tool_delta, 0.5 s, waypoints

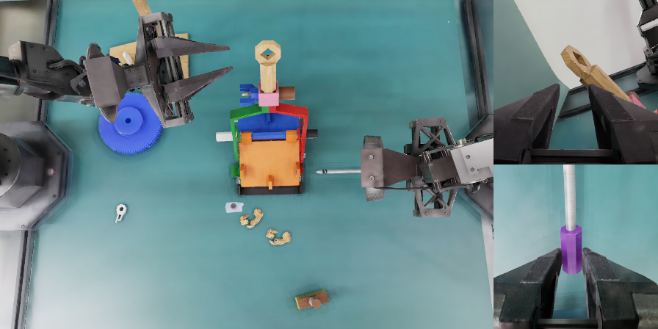R 255 738 157, 0 99 17, -2 -17 98, 14. L -58 532 268, 98 -18 9, 16 43 -89, 20. Camera 792, -4 97 22, 100 5 0

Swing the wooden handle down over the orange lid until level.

R500500500500500500486 L505496516504505431499
